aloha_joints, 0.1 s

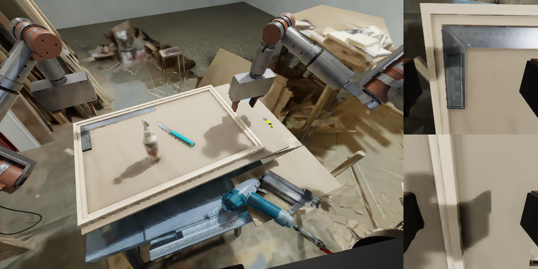R joints -21 58 44 -75 61 104 30, 697 -278 142, 14 8 -99, 20 -98 -5, 72. L joints -147 -80 123 -80 -33 120 -61, 719 310 174, 11 4 -99, 27 -96 -1, 71. Torso joints 542. Base. Head -11 49. Camera 154 -13 632, 65 -12 -75, -18 -98 0
[-2.558, -1.398, 2.139, -1.403, -0.583, 2.087, -1.067, 0.99, -0.373, 1.015, 0.763, -1.301, 1.063, 1.807, 0.525, 1.00, 0.542, 0.000, 0.000, 0.000, -0.187, 0.850]

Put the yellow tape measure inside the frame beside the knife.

[-2.557, -1.398, 2.139, -1.403, -0.583, 2.087, -1.067, 1.00, -0.420, 0.869, 0.782, -1.450, 1.087, 1.814, 0.615, 1.00, 0.542, 0.000, 0.000, 0.000, -0.188, 0.850]
